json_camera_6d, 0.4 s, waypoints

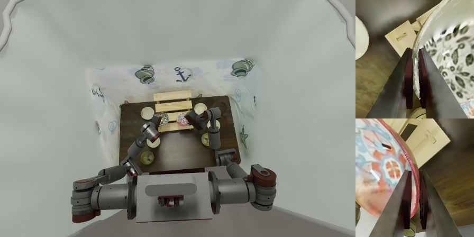R 89 39 1299, -30 20 93, 72 68 9, 6. L -145 50 1284, 15 0 99, 37 -93 -6, 4. Camera 1425, -1 -32 -95
{"right": {"position": [0.089, 0.039, 1.299], "rotation": [0.623, -0.702, 0.345, 0.725, 0.684, 0.085], "gripper": 0.006}, "left": {"position": [-0.145, 0.050, 1.284], "rotation": [-0.917, -0.376, 0.136, 0.371, -0.927, -0.060], "gripper": 0.004}}

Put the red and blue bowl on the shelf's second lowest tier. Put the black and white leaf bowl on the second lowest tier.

{"right": {"position": [0.088, 0.022, 1.316], "rotation": [0.616, -0.704, 0.353, 0.729, 0.679, 0.082], "gripper": 0.000}, "left": {"position": [-0.128, 0.051, 1.298], "rotation": [-0.916, -0.386, 0.114, 0.381, -0.922, -0.066], "gripper": 0.000}}
